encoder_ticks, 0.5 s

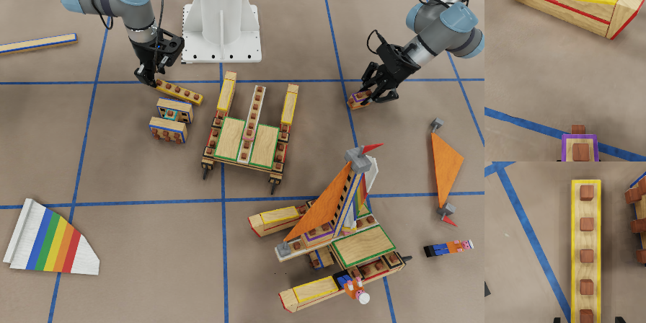R joints 12 -77 117 -86 98 16, 220 -198 43, 0 0 -100, 90 -43 0, 54. L joints -28 -77 -95 -173 -107 -6, 299 430 33, 14 -48 -86, -96 -27 -1, 32. Camera 851 -9 816, -41 6 -91, 5 100 5
2182,1174,3382,1069,3162,2236,54,1729,1173,967,81,825,1976,32

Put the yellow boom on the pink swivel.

2180,1182,3332,1111,3162,2238,53,1730,1173,967,81,826,1976,0
